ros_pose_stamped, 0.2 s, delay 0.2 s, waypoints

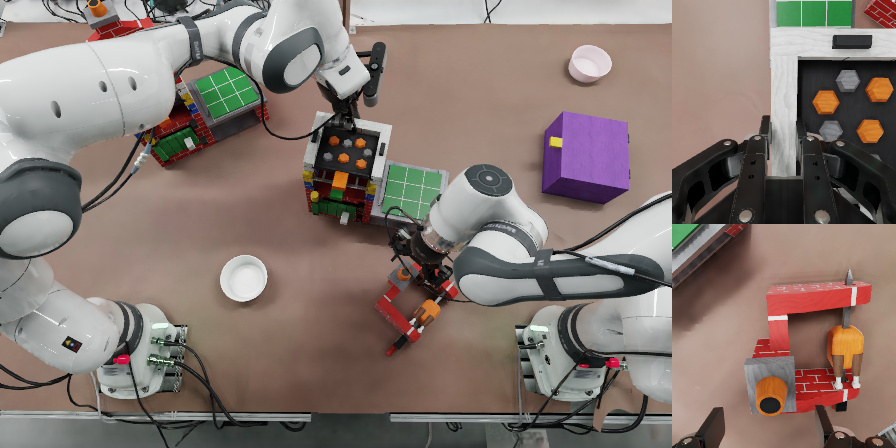R 127 -131 173, -20 19 -96, -70 -72 0, 74. L 432 -2 298, -6 -25 -97, -98 21 0, 23. Camera -68 31 1063, 32 0 -95, 1 -100 0
right_pose: {position: {x: 0.1274, y: -0.1306, z: 0.1732}, orientation: {x: -0.918, y: 0.373, z: 0.129, w: 0.051}}
right_gripper: {position: 0.0739}
left_pose: {position: {x: 0.4320, y: -0.0022, z: 0.2981}, orientation: {x: 0.625, y: -0.769, z: 0.081, w: 0.103}}
left_gripper: {position: 0.0227}

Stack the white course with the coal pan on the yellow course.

right_pose: {position: {x: 0.1228, y: -0.1247, z: 0.1383}, orientation: {x: -0.917, y: 0.377, z: 0.120, w: 0.048}}
right_gripper: {position: 0.0738}
left_pose: {position: {x: 0.4341, y: 0.0040, z: 0.2907}, orientation: {x: 0.627, y: -0.768, z: 0.083, w: 0.101}}
left_gripper: {position: 0.0000}
